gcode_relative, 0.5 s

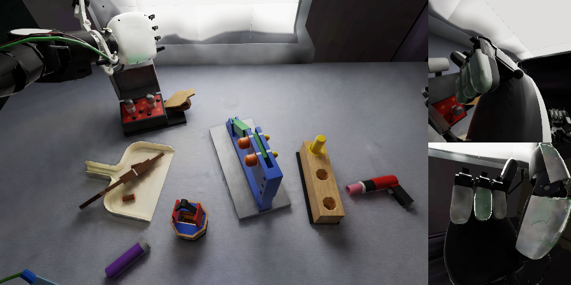R 408 -247 292, 15 54 83, -99 8 13, 23, tips 47 96 69, 48 48 72, 23 73 8, 36 71 -7, 49 71 -22. L 697 241 127, 45 21 -87, 45 -89 2, 39, tips 26 -106 77, 27 -39 80, 18 -73 13, 35 -70 1, 50 -70 -13. Camera 166 30 500, 57 2 -82, -2 -100 -4

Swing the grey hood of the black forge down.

T1 G91 G1 X0.0 Y0.0 Z0.0 A0.0 B0.0 C0.0 S28.5
T2 G91 G1 X-2.7 Y1.9 Z-2.6 A0.4 B0.1 C0.5 S12.3
T2 M100 (thumb) 1.2 7.3 -1.4
T2 M100 (index) 0.4 -6.6 -2.0
